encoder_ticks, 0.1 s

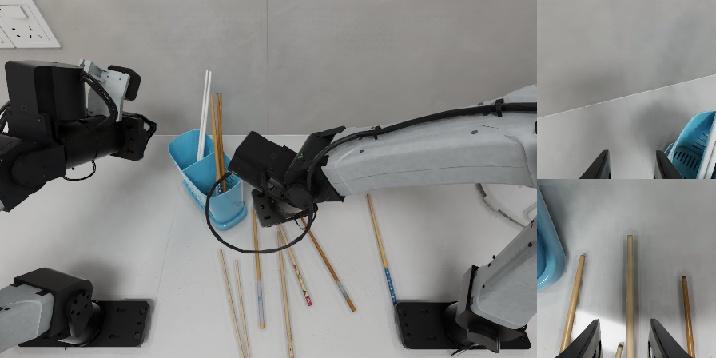R joints 62 100 59 -32 14 42, 203 -9 53, 34 15 -93, 32 -95 -3, 31. L joints -16 52 35 -19 -1 0, 297 230 186, 79 -20 -58, -26 -97 -1, 28. Camera -81 1 572, 56 1 -83, 1 -100 -1
2753,3185,2720,1686,2202,2522,31,1871,2644,2447,1837,2042,2047,28

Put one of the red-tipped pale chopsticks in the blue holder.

2746,3206,2729,1658,2175,2523,32,1871,2644,2447,1837,2042,2047,28
